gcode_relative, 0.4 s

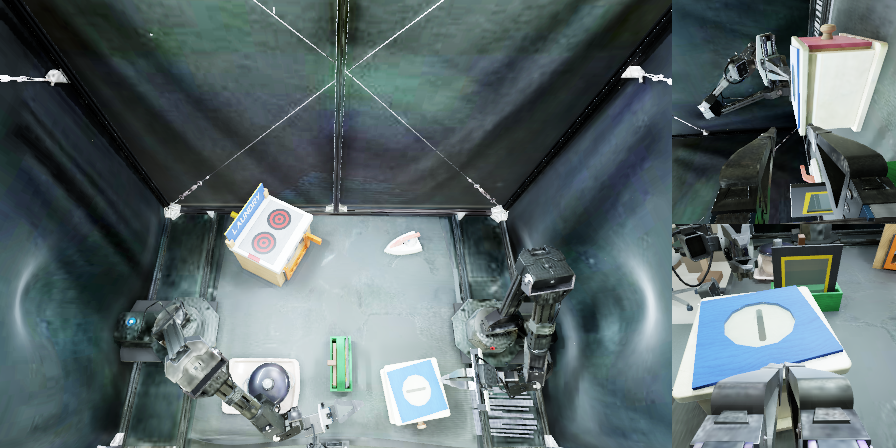R -145 -296 122, 1 90 -43, 100 -2 -3, 0. L -206 -64 131, 22 -97 0, 1 0 -100, 30. Camera -219 12 1231, 44 -1 -90, 1 -100 1

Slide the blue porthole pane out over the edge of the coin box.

T1 G91 G1 X-2.1 Y8.2 Z3.0 A0.0 B0.0 C0.2 S0.0
T2 G91 G1 X0.0 Y0.0 Z1.9 A-0.2 B0.2 C0.0 S30.7
